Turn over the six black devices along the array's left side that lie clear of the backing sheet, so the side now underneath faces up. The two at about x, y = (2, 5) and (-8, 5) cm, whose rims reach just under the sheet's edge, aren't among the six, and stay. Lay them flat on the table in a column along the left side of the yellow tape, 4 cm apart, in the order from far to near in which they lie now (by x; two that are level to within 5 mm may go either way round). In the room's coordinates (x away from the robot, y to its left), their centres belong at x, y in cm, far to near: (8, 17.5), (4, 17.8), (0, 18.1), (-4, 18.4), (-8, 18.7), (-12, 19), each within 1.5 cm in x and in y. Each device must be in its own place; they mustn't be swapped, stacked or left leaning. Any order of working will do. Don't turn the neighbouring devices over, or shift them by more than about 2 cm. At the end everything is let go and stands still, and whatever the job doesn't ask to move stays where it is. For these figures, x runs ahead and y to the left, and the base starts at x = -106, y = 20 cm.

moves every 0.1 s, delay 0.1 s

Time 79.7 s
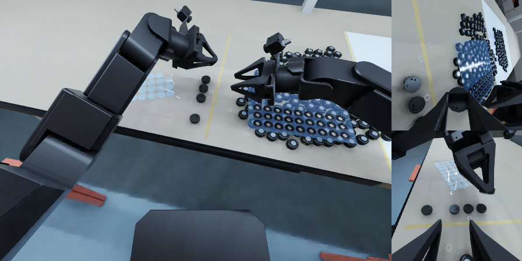C560 R525580332414541530530493595037e627555271 L513581353580556522560428466025e428578285

R516517510493499479500e496488515 L491513521510499519490
R514516510494499480500e493490516 L491514521510498519490
R510515509494498481500 L492514520510498519490
R507515509493497481500 L495512519509499519490
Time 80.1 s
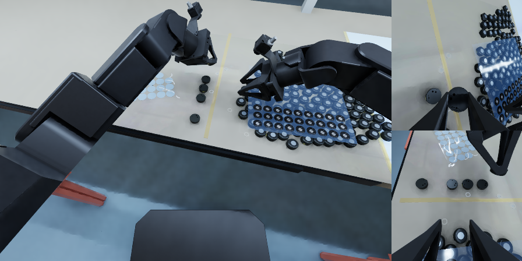C560 R531587333430567522524493597037e625550276 L513587359563571532577452457025e429571291

R507515509494497481500 L496512519509499519490
R508516508494498481500 L499511517510500518490
R507514507494498484500 L503510513509501516490
R506510507496499488500 L501507510506500511490e511495507
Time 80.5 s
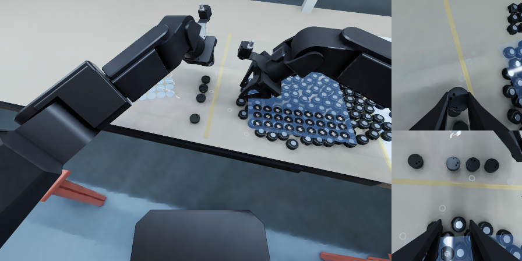C560 R532592334449585513517496598037e620546284 L512593365542580542586479453025e432566296

R506510507496500489500 L499505509505499509490e509497505
R506510505496500490500 L499505507504499508490
R504508506497500491500 L498506506504500509490
R504506505497500492500 L499503507504500508490
